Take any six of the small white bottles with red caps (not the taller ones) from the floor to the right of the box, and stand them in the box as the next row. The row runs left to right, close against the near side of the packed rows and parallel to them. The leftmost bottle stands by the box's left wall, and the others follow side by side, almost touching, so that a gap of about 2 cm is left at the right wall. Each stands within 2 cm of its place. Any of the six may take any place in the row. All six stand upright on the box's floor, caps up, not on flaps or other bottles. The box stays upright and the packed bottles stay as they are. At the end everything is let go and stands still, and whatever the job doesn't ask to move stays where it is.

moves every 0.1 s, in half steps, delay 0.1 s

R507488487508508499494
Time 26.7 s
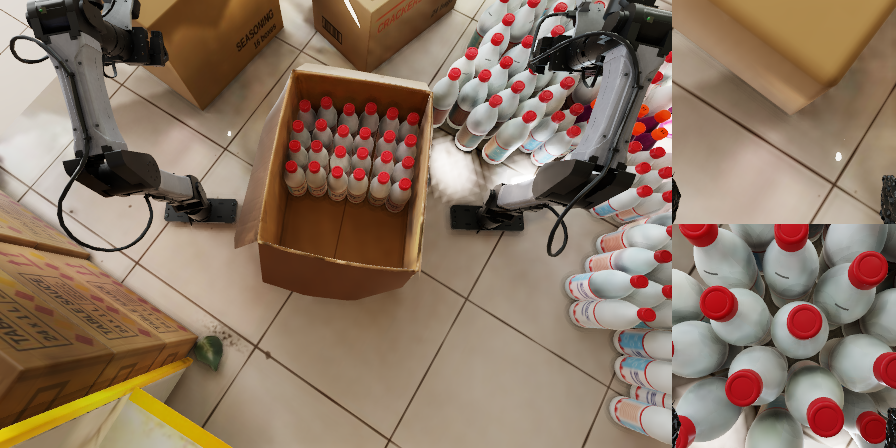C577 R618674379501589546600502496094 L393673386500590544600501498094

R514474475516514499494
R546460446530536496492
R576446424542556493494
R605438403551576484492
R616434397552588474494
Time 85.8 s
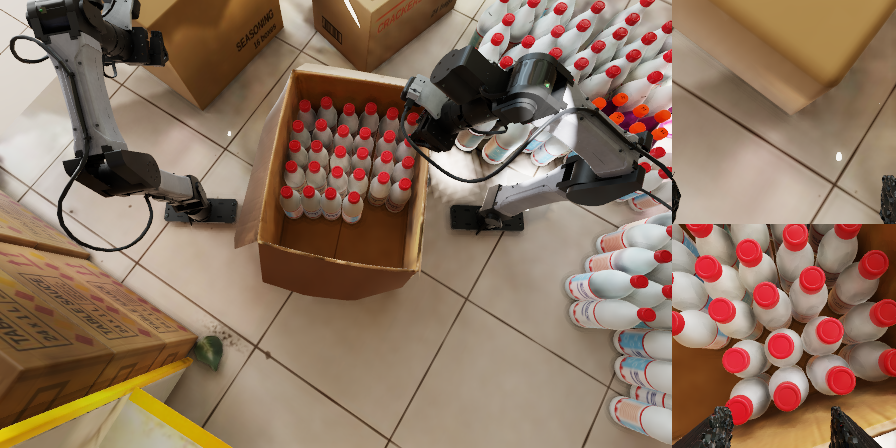C577 R542669339456587521550504586046 L393673386500590544600501498094

R687542551490560475500
R690548537486564475500
R689552525482568475500
R687556507476568476500
R682556494472568476500
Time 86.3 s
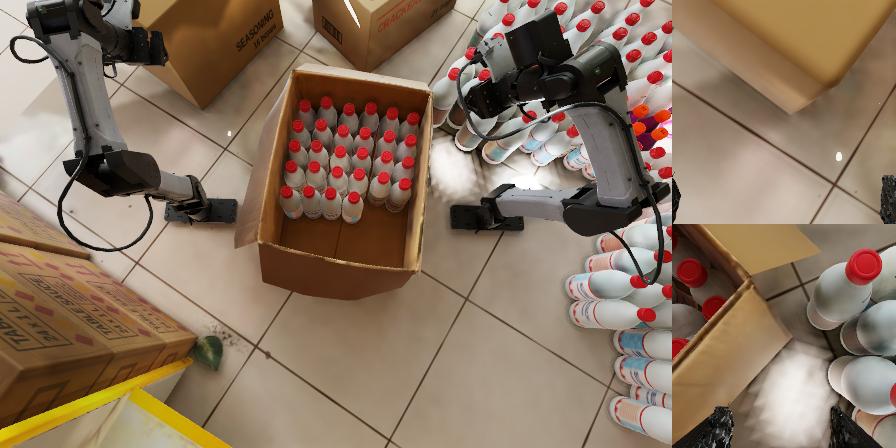C577 R575672358476588541588501548046 L393673386500590544600501498094

R679558480464568481500
R672560470459568485500
R669544455461570491500
R662530445466570497500
R661518435472572500500
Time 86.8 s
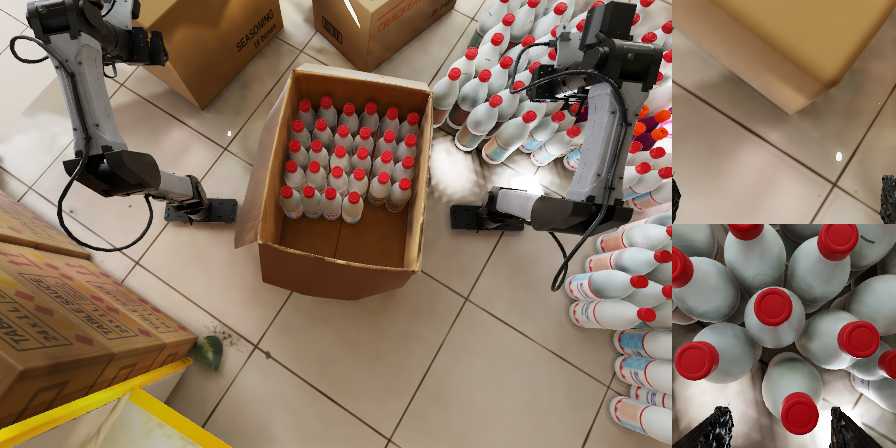C577 R614678365507591540599496490046 L393673386500590544600501498094

R659508433480574502500
R648536422483574507500
R638570415481574516500
R629586412483574519500
R626588414488574521500
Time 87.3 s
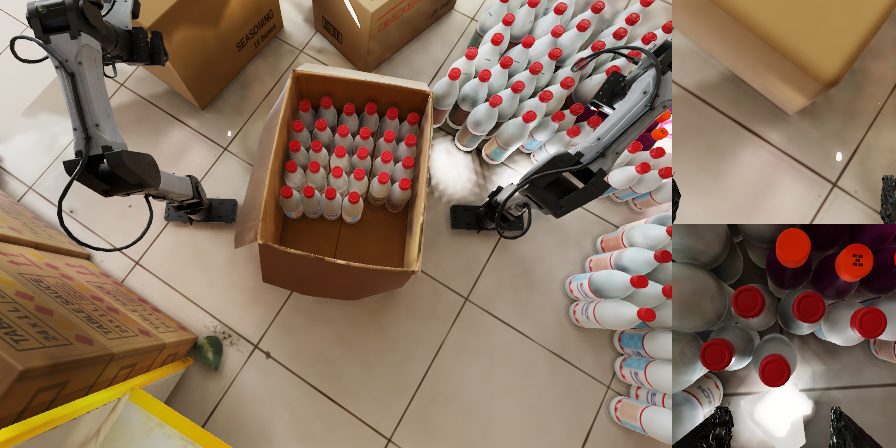C577 R651683354525594524577495436046 L393673386500590544600501498094

R636550417499572508500
R646516416508574497500
R628510420508566497500
R609512429508558499500
R557536453501536514500
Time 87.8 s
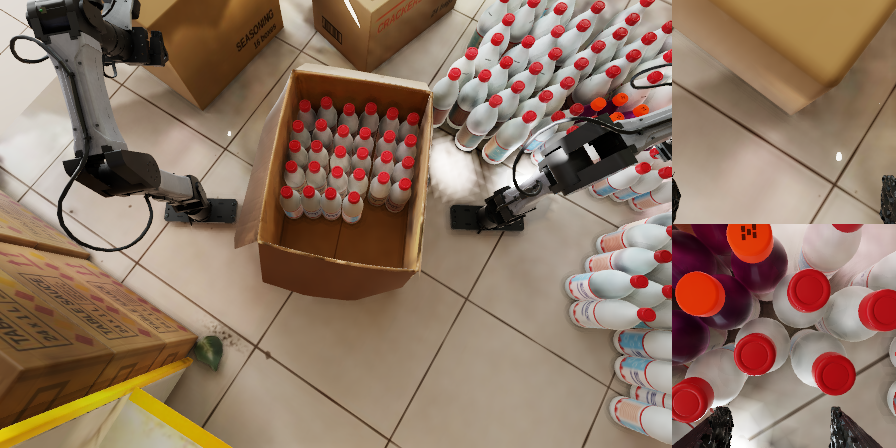C577 R683692338535593512538498408046 L393673386500590544600501498094

R516556473494520525500
R479542486494506525500
R459524485494502521500
R453512486493502517500
R453512488495500516500
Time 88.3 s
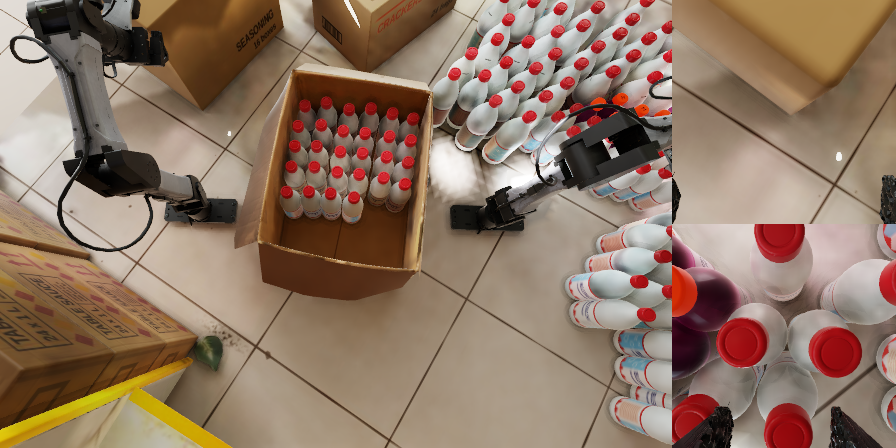C577 R691698334533594509528500404046 L393673386500590544600501498094

R455510486495502516500
R455508486495502514500
R455506488495500514500
R455506488495500514500
R457506487495502514500
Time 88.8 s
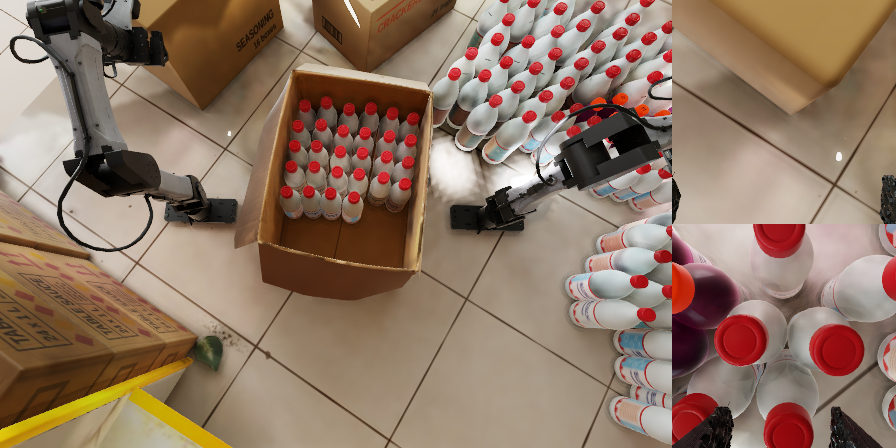C577 R691699334532594509528500404046 L393673386500590544600501498094

R455504488495500514500
R455506488495500514500
R457506487495502514500
R455506488495500514500
R457504487495502514500
R457506485495502514500
R455504488495502514500
R455506488495502514500
R455506488495500514500
R457506485495502514500
R457504485495502514500
R455504486495502514500
R455504488495500514500
R455506488495500514500
R455506488495500514500
R455504488495500514500
R455504488495502514500
R455504488495502514500
R444546478490502529500
R434590471488504545500
R427600470486504549500
R432590473486504547500
R442558478489502535467
R448530482492502527467
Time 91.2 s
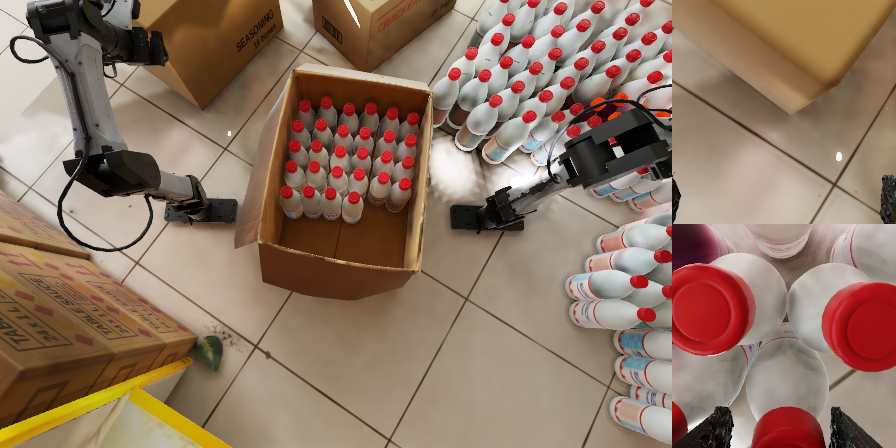C577 R687710332519598505527500404039 L393673386500590544600501498094

R453520484494502523482
R453518484494502523485
R453520484494502523485
R453518484494502523485
R448482482495498514490
R442444480496494506490
R415416471496492506490
R391390462496490506490
R353362467496484504490
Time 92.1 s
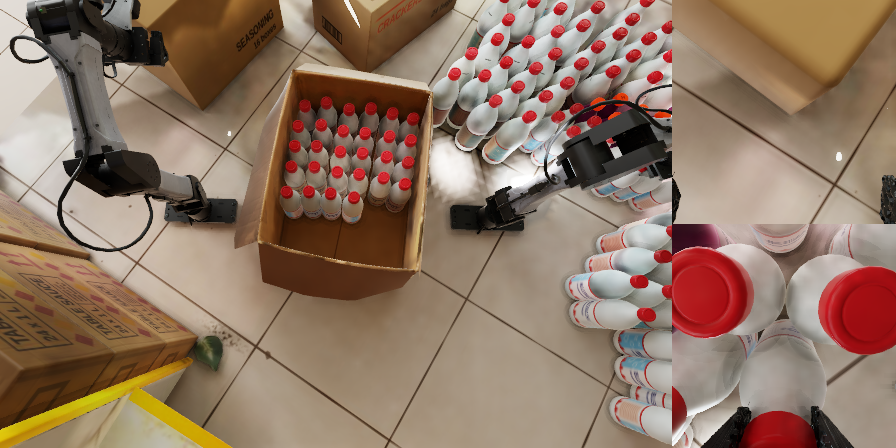C577 R685706331521598506528500404029 L393673386500590544600501498094

R324352478496476504490
R327342496501472486490
R342336510507468467490
R352334530516462453490
R359338541524456448490
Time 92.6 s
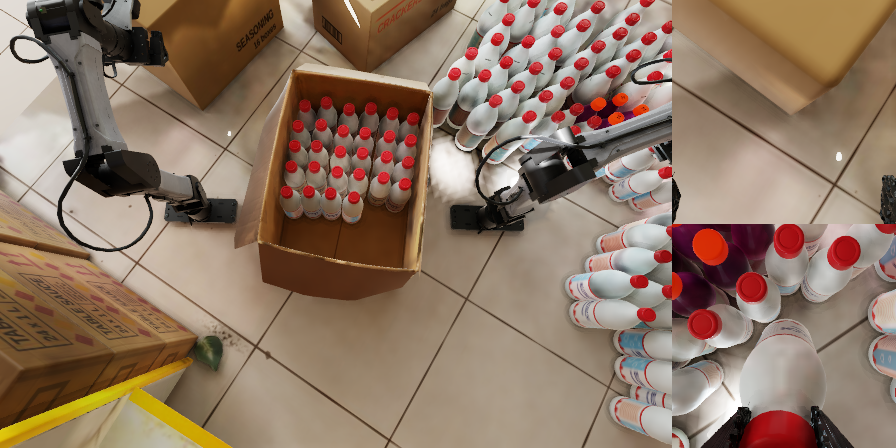C577 R666674332541590515540497408029 L393673386500590544600501498094

R355356564529444456490
R355372576533436465490
R348398582530424480490
R344416581527418488490
R334446577518412499490
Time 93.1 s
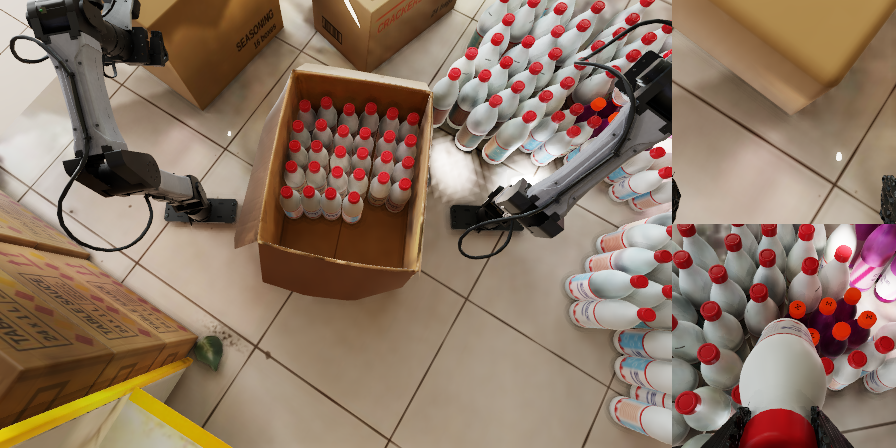C577 R639645351549566557577498436029 L393673386500590544600501498094

R329466572508408503490
R327476544504408504490
R323476522502408502490
R320472484506408502490
R318462452510406501490
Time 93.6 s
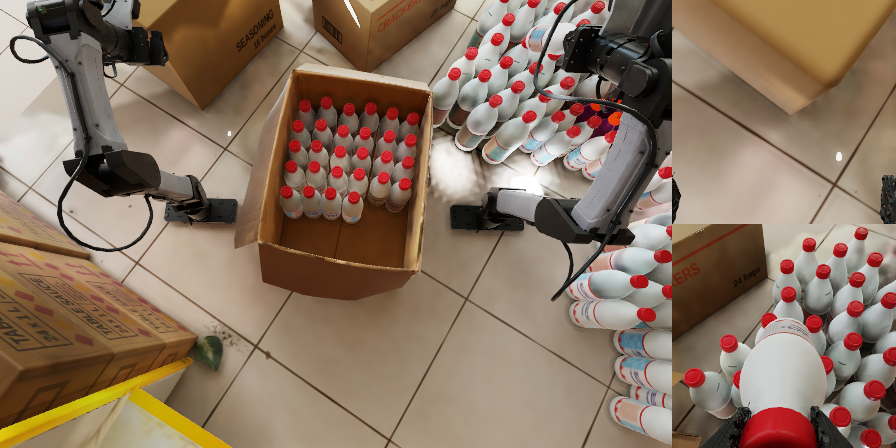C577 R601638367497561579600501504029 L393673386500590544600501498094

R333468419510406503490
R347466394510408505490
R366486374504408502490
R373498360500406500490
R386528352491410491490
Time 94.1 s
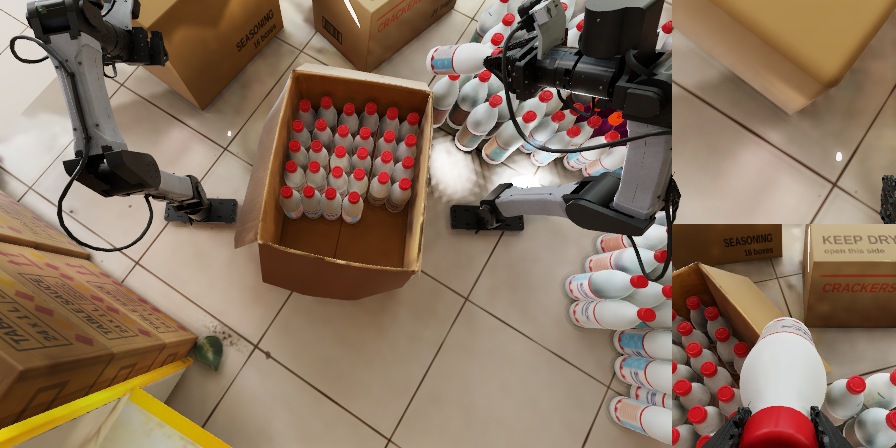C577 R562635350442558557571501571029 L393673386500590544600501498094

R392554350486414479490
R404576351484422469490
R412584352485430463490
R427608363486446451490
R444626370489456443490
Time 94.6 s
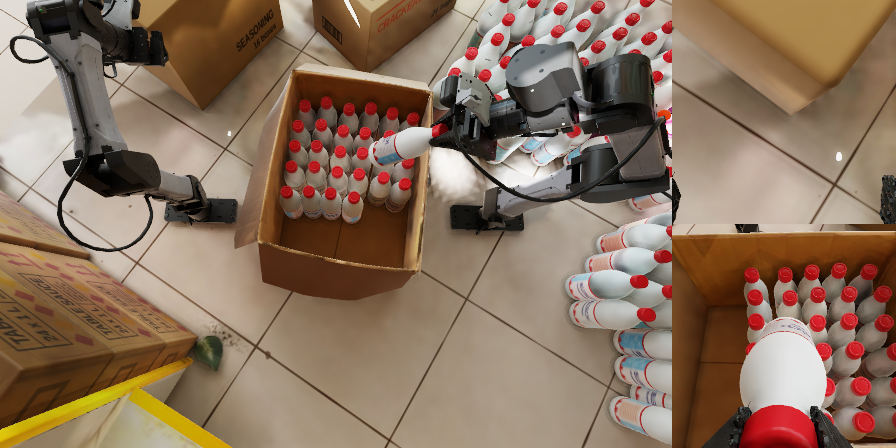C577 R537646318430571509515503599028 L393673386500590544600501498094

R458644399493472440490
R466650424497484442490
R468668476502498446490
R463678513506508451490
R462662547507510467490
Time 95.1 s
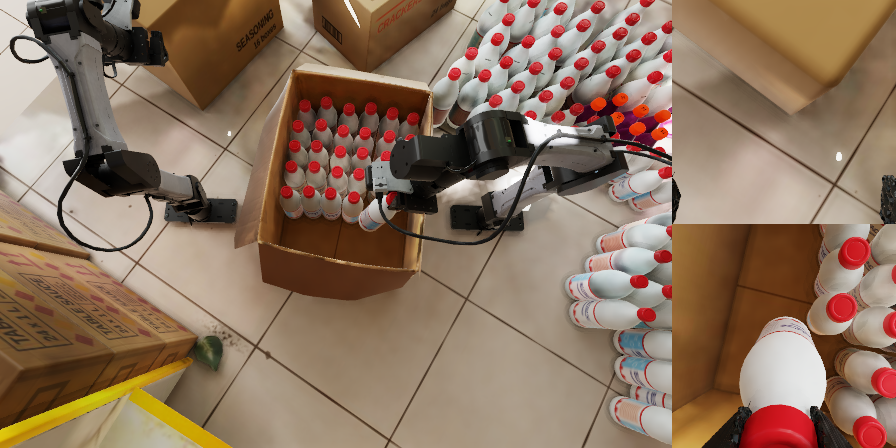C577 R525678300463593495497504600028 L393673386500590544600501498094

R461638567509508483490
R471590564508504495490
R480556548508500501490
R490522525508496505490
R499508514508496505490
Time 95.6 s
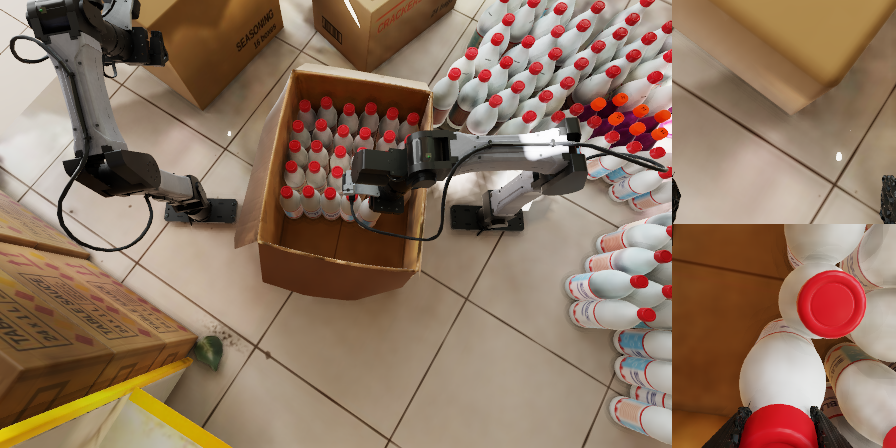C577 R520703308476597497504504600028 L393673386500590544600501498094

R509504515508500499490
R517502515508502493490
R517500515508502495490
R517498515508502495490
R517498515508502495490
R517498515508502495490
R517498515508502495490
R517498515508502495490
R517498515508502495490
R517498515508502495490
R517498515508502495490
R517498515508500495490
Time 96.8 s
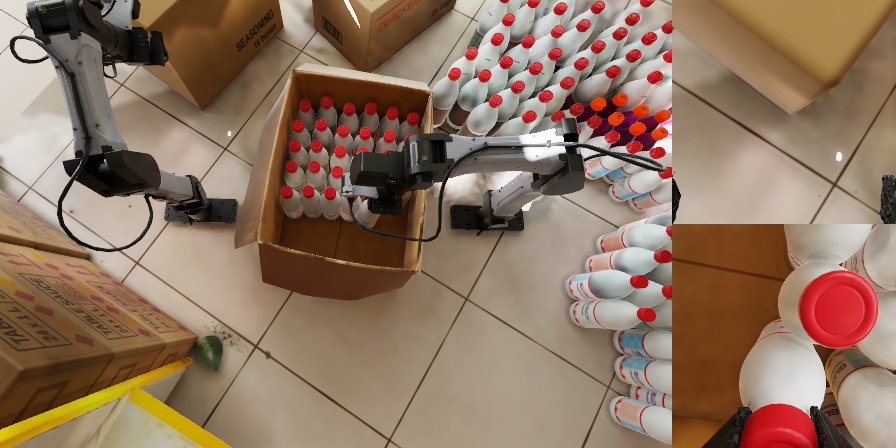C577 R520705308477597497503504600028 L393673386500590544600501498094

R515496513506500496490
R515496511506500496490
R515494509
R515494509
R513494509
R513494509
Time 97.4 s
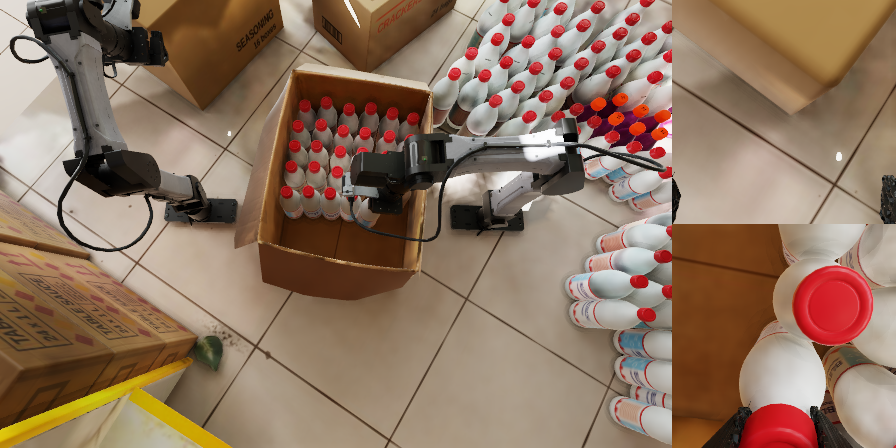C577 R520705309477597498504502600028 L393673386500590544600501498094

R513494509
R513494507
R513494507
R513494507
R513494507
R513494509
R513494507
R510494503
R508494497
R507494491
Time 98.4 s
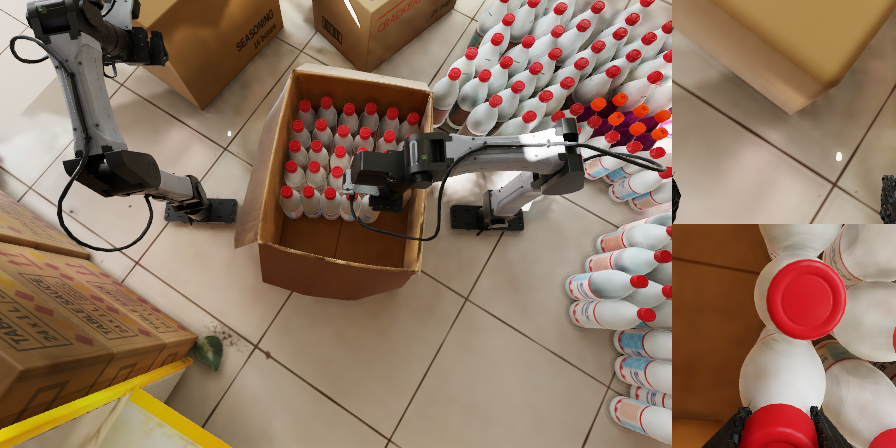C577 R521706311478598503505498600028 L393673386500590544600501498094

R507494489494496498490
R507494489494496498490
R507494489494498498490
R507494487494498498490
R507494487494496498490
R499508484494496496490
R492520481494494494490
R490526481493494492506
R488530481493496492500
R505534482493496485519
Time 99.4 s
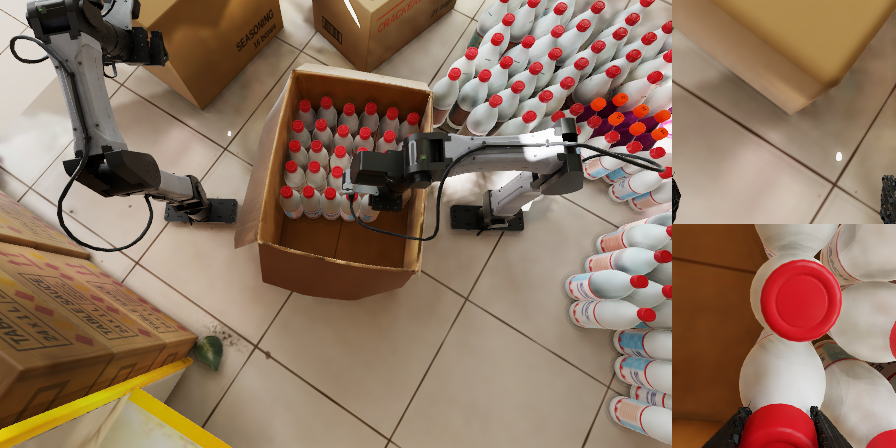C577 R521706312479598503505498600028 L393673386500590544600501498094

R523532482492496481518
R523500486495502484512
R521472490497510486500
R525438492495516492500
R531418492492520497500
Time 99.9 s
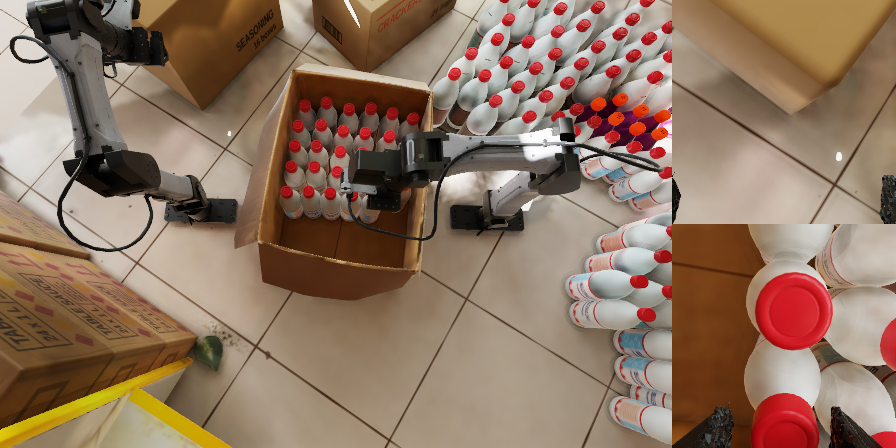C577 R519703313477597505507497600046 L393673386500590544600501498094

R565408507490526497500
R592392525488530499500
R619388553490538501500
R634396570490540503500
R633422578492544505500
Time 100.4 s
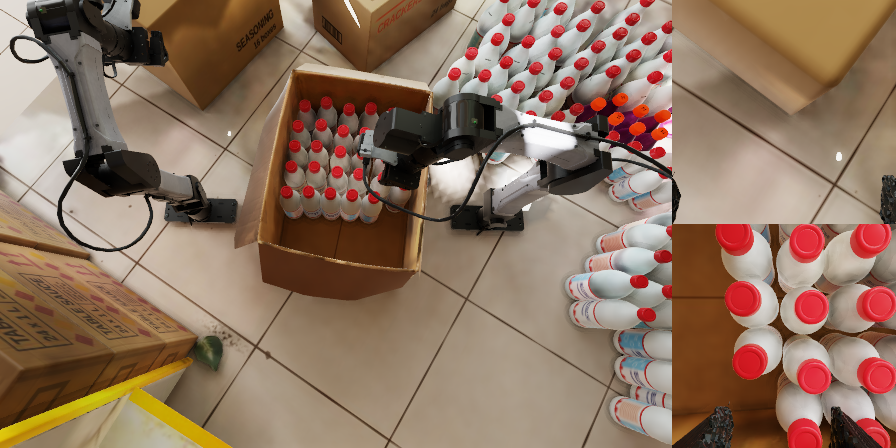C577 R527680321466594509525499597046 L393673386500590544600501498094

R623440581495546508500
R628484572492548501500
R638520565487552493500
R651546556483556487500
R652556548481560487500
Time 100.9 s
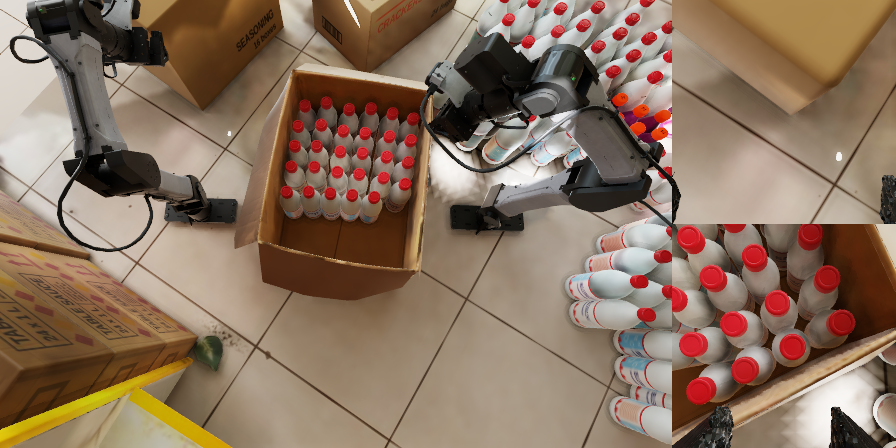C577 R553668344464589529563500578046 L393673386500590544600501498094

R646552541479564490500
R641548537479566494500
R641544527478570496500
R640544519476572498500
R639546509472572502500
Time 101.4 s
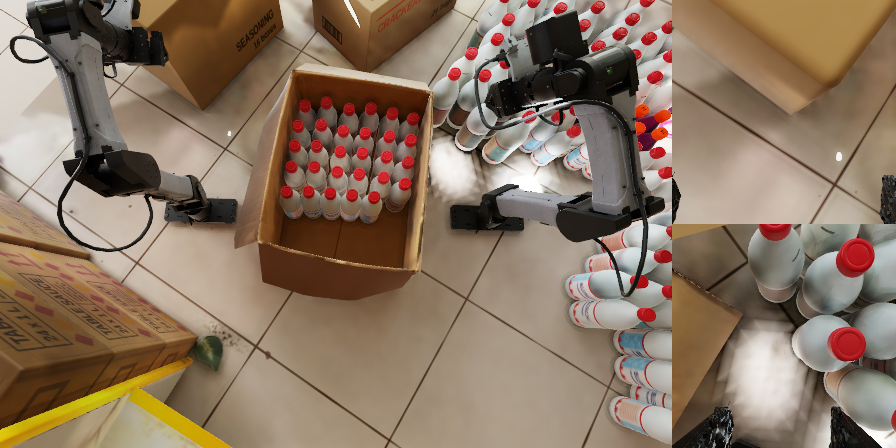C577 R589674358491590542596497529046 L393673386500590544600501498094

R639550503466574505500
R637552487467574511500
R635552477469576516500
R638568471472576522500
R639582477478574524500
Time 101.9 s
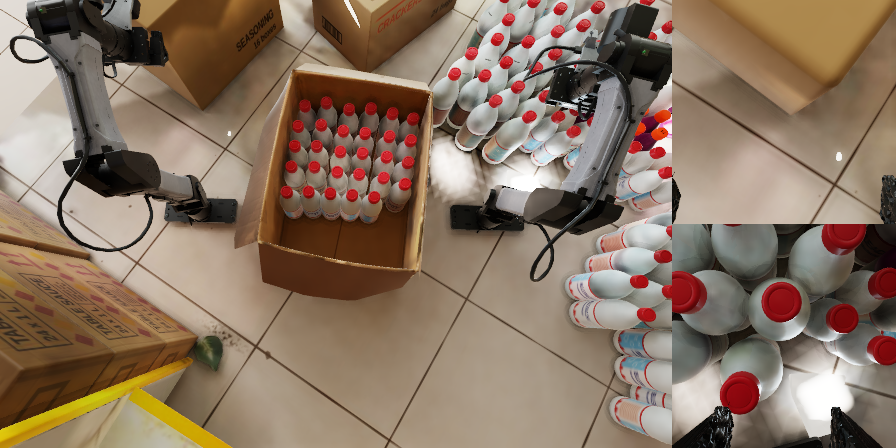C577 R625679359517594530593495465046 L393673386500590544600501498094

R613602485476560530500
R592614499477546536500
R547604510477524538500
R513588517481510536500
R487542517494502523500
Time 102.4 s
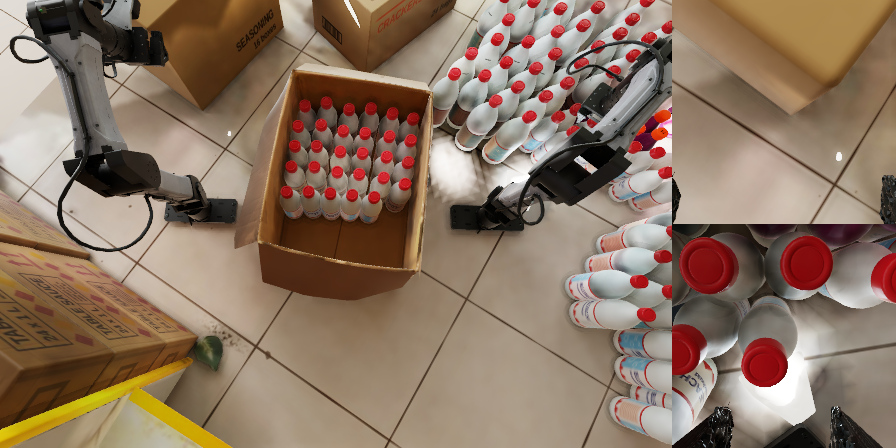C577 R649696353512599505573495432046 L393673386500590544600501498094

R479510510501500512500
R477500508503500512500
R474502506503500512500
R475502508503500512500
R475502508503500512500
R475502508503500512500
R475502508503500514500
R475502508503500514500
R476502506503500512500
R476502506503500512500
R476502506503500512500
R476502506503500512500
R476502506503500512500
R476502506503500512500
R478502504501500510500
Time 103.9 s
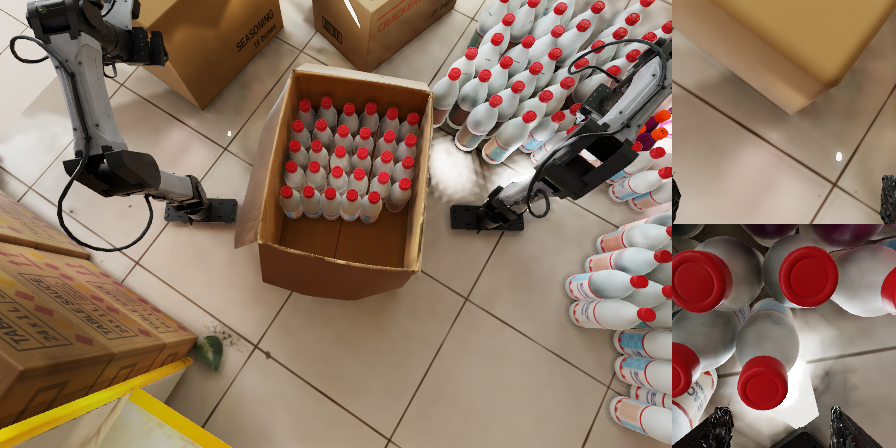C577 R649698355509599505573496432046 L393673386500590544600501498094

R484502503501500508500
R488502499
R490502497
R492502495
R492502495
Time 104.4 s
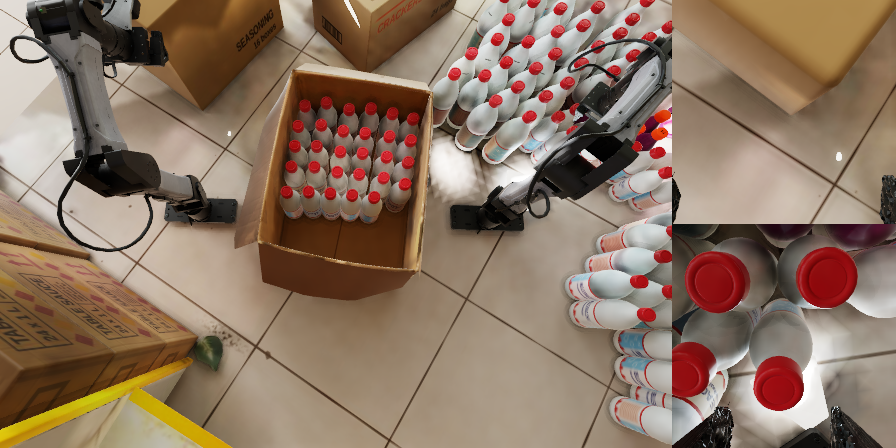C577 R648698356507600507573499431046 L393673386500590544600501498094

R492502495
R492502495
R492502495
R492502495
R494502494
R494502494
R496502496
R496502496
R496500496
R496536498485500513500
R496572498474500524500
R496584498468500529500
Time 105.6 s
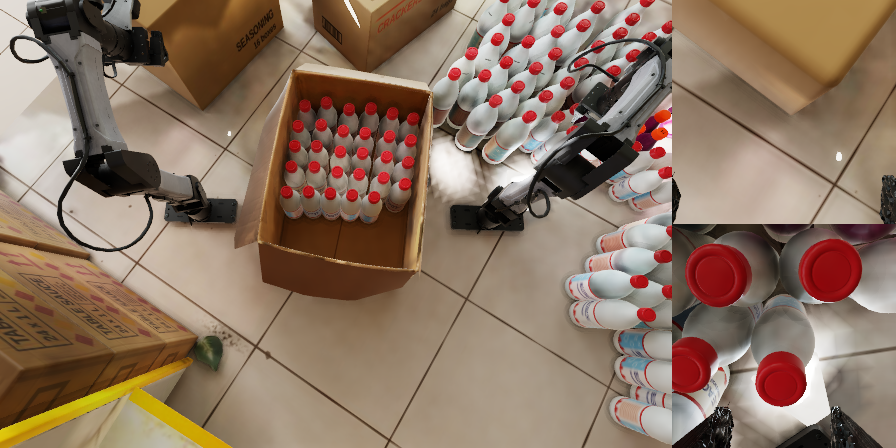C577 R648699356505600505573500431046 L393673386500590544600501498094

R496582494470500528500
R493552492479500518467
R493530491489500511467
R493520491492498507482
R493520491492498507486
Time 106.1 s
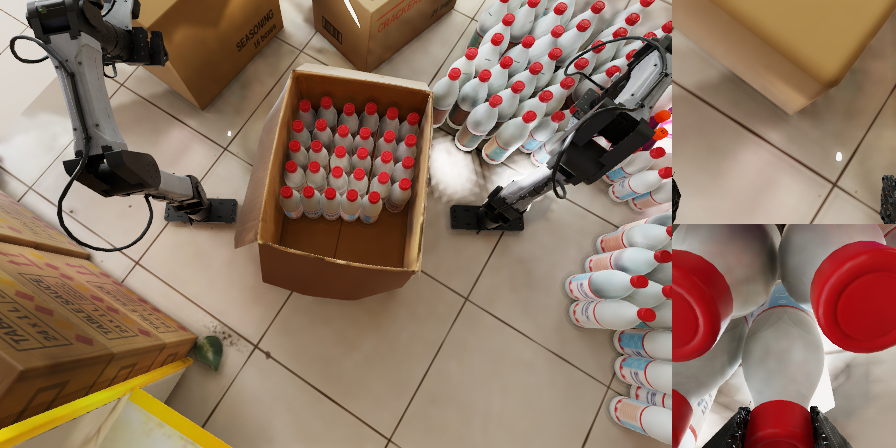C577 R648708356495600494573500431028 L393673386500590544600501498094

R493520491492498507486
R493520491492498507486
R478500472494500506490
R464478451496502504490
R452460424500506502490
R444444404504508498490
R467392406526512468490
R489352415546514442490
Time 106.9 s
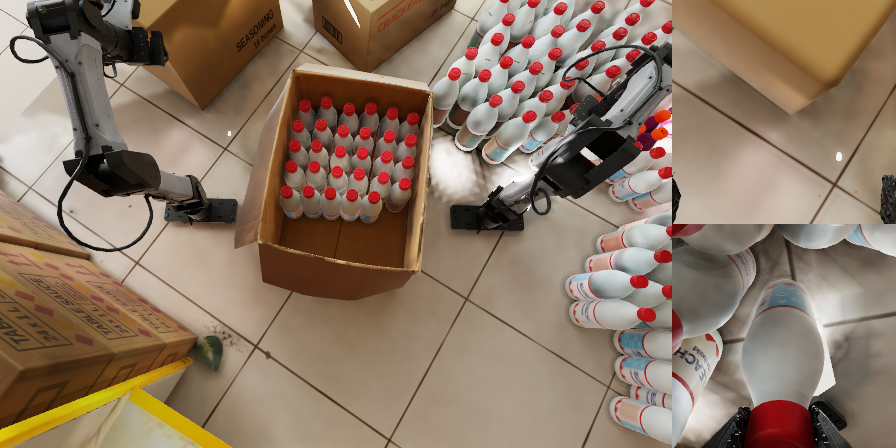C577 R642702348498600498570500429028 L393673386500590544600501498094

R483316443560502423490
R472292470569490410490
R455290514568470420490
R449298542565458433490
R443324597555440458490
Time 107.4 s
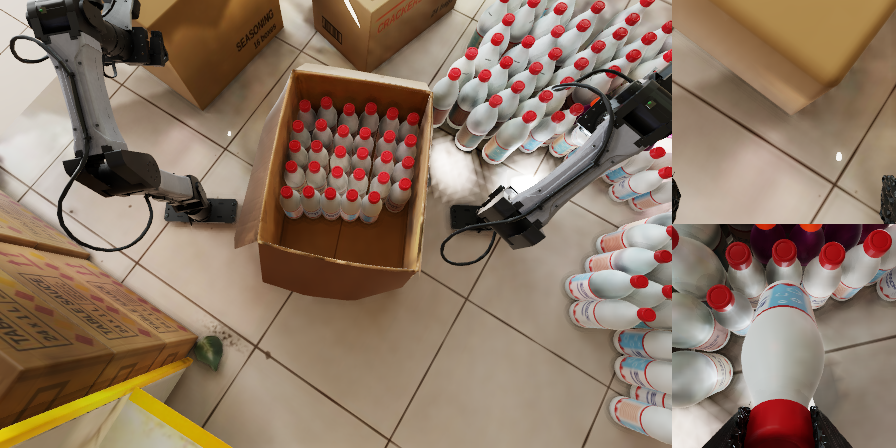C577 R633667338540583539571498430028 L393673386500590544600501498094

R443348639544428476490
R419384641533422489490
R402408628530424496490
R360432583528414498490
R337436547532408499490
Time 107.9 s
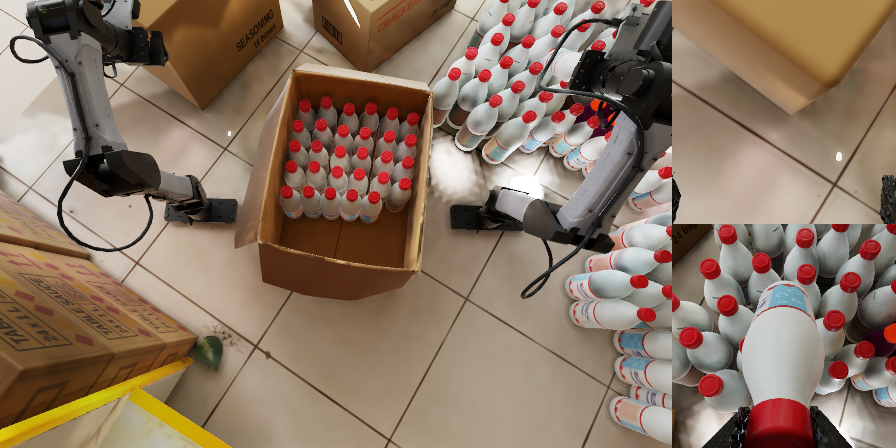C577 R612649358513574566598500481028 L393673386500590544600501498094

R326432506534404503490
R326430484535406509490
R332424457533406513490
R335424441532406520490
R345436416524406520490
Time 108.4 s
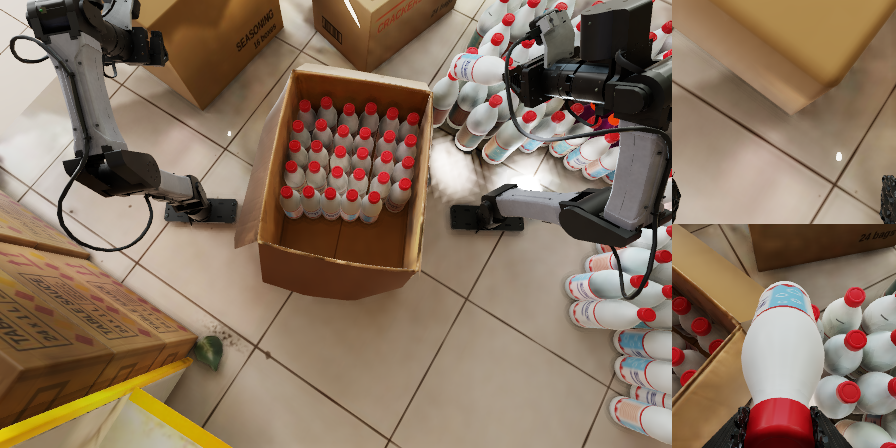C577 R577647352463572559585501553028 L393673386500590544600501498094

R350450400516406519490
R350472383509408517490
R350492375503412514490
R355508369501420510490
R355512365499428512490
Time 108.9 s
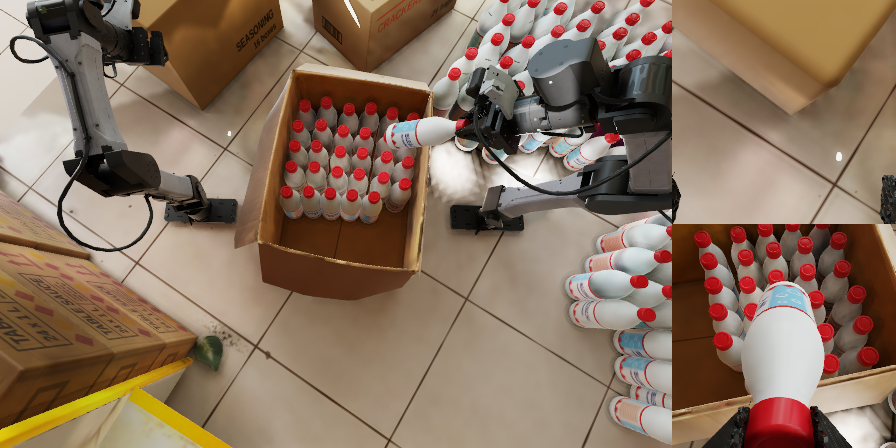C577 R552650324437576518529501596028 L393673386500590544600501498094

R357522365497440508490
R361534365494448502490
R398570382496466476490
R430604397500478452490
R448628430503498442490
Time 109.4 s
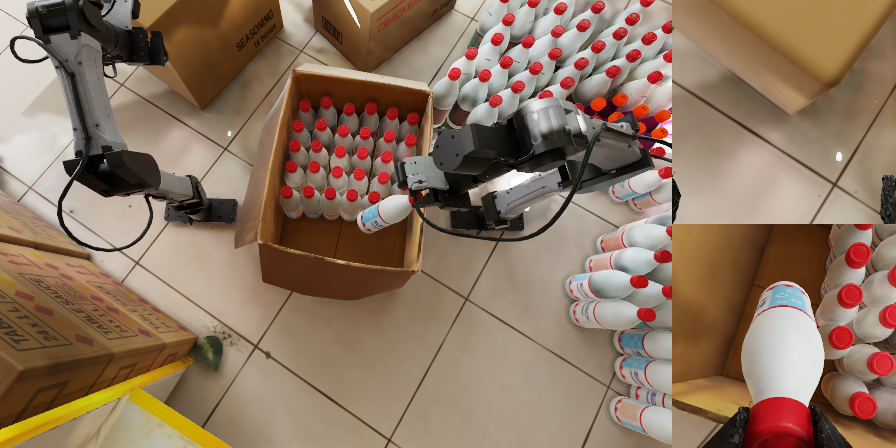C577 R534667296456589491487504599028 L393673386500590544600501498094

R462638457507510437490
R491628513505528441490
R518628555503538442490
R539594581503538456490
R546560595506536469490
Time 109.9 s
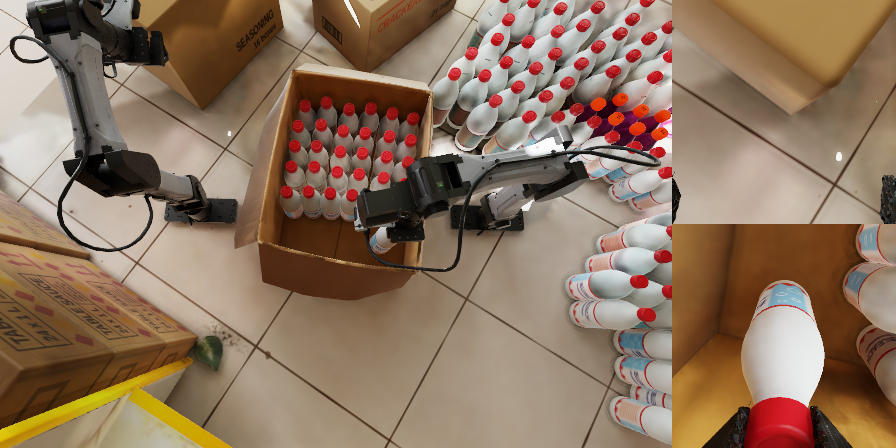C577 R532695293499600496497504600028 L393673386500590544600501498094

R527526582505524492490
R512506571507516508490
R500498546505508516490
R488498523503500518490
R487508511505496508490
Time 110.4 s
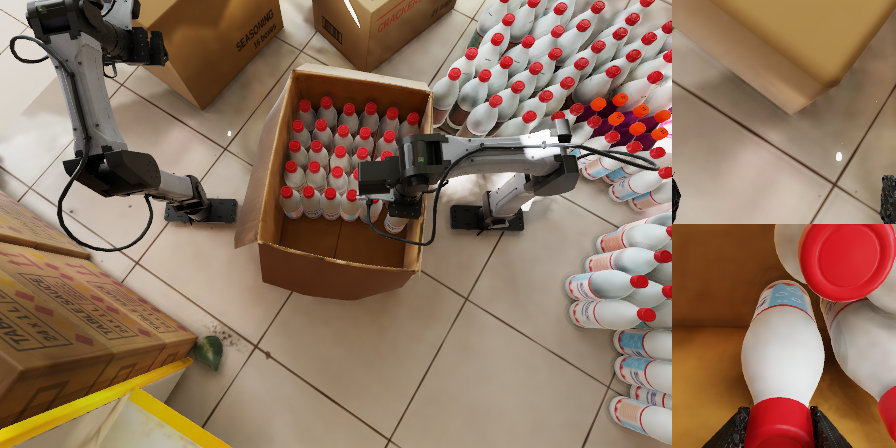C577 R537702306508600496514503599028 L393673386500590544600501498094

R487518511504496500490
R489514513
R489514513506496500490
R489512513504496500490
R489510513
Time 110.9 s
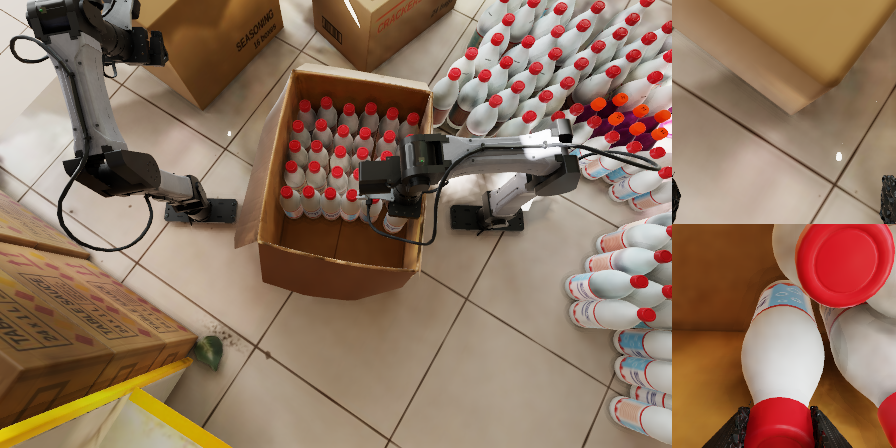C577 R537703306507600496515503599028 L393673386500590544600501498094

R489510513504496502490
R489510511504496502490
R489510511504496502490
R489508513504496502490
R489508513
R489508513
R489508513
R489508513
R491508511
R493506509
R496504506
R498502506
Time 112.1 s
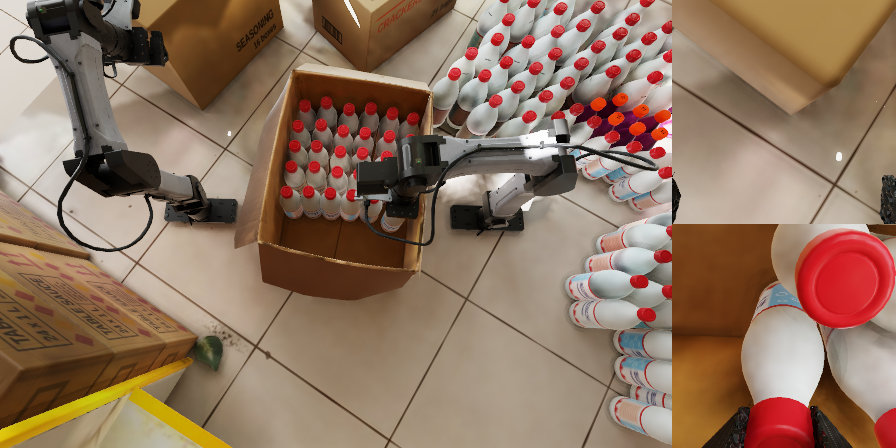C577 R536704306507600498512502599028 L393673386500590544600501498094

R500502504
R500502504
R500502504
R500500504
R500500504
R500500504
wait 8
R498514504502502494490
R496526506501504488490
R494530506501504488506
R494526502501502490500
R504518502501502490519
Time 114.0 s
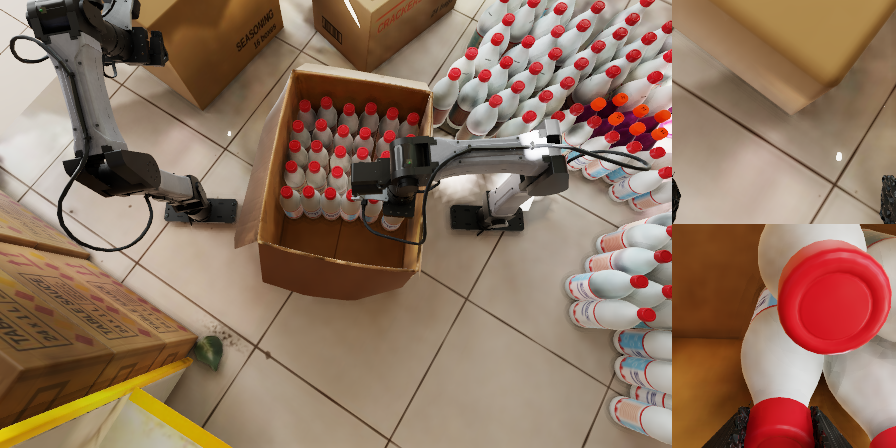C577 R535706307510599498513500599028 L393673386500590544600501498094

R512520501501502486519
R504490498500500494512
R496454494498500504500
R478414500498496522500
R470388504499492536500
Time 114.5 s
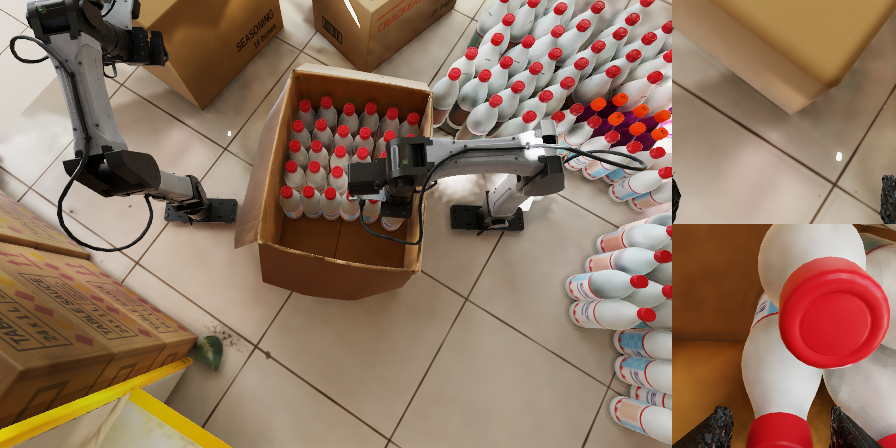C577 R533705307509600499513500599046 L393673386500590544600501498094

R497360514502488556500
R528334522508484574500
R554328522510484581500
R558340520513486585500
R541392513509490561500
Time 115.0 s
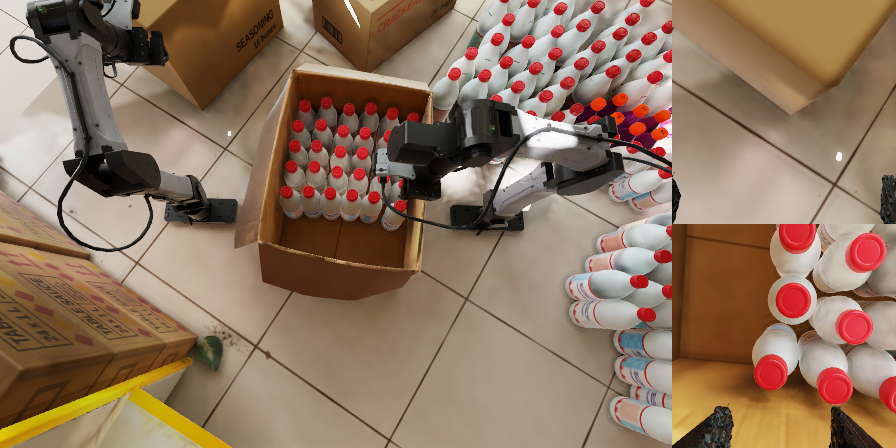C577 R536678311469595500506502600046 L393673386500590544600501498094

R519438509507494542500
R488478503502498520500
R472494500499500510500
R472492498499500508500
R476490498499500510500
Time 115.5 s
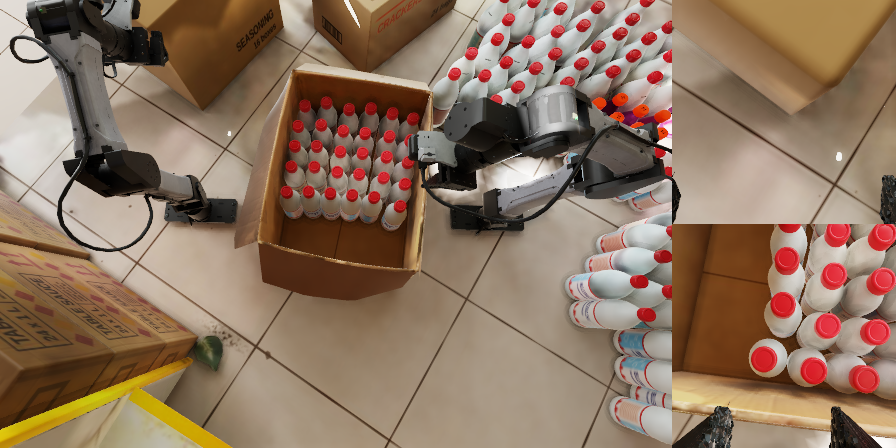C577 R542669312453588502503500600046 L393673386500590544600501498094

R478488498499500510500
R482484497499500512500
R482486497499500512500
R482486497499500512500
R482486497499500512500
R482486497499500512500
R482486497499500510500
R486488497499500510500
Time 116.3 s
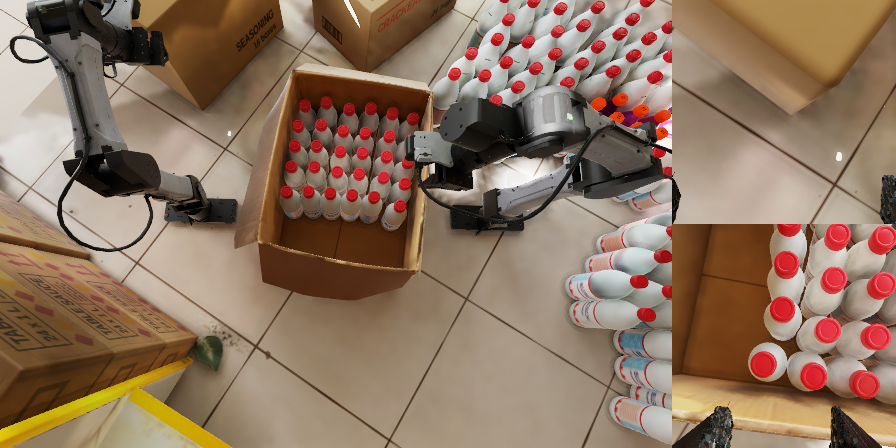C577 R540669312452588502504500600046 L393673386500590544600501498094

R488490497499500508500
R488490497499500508500
R490490497499500508500
R490490497498500506500
R490490497498500506500
R490490497498500506500
R490490497498500506500
R490490497499500508500
R490490497498500506500
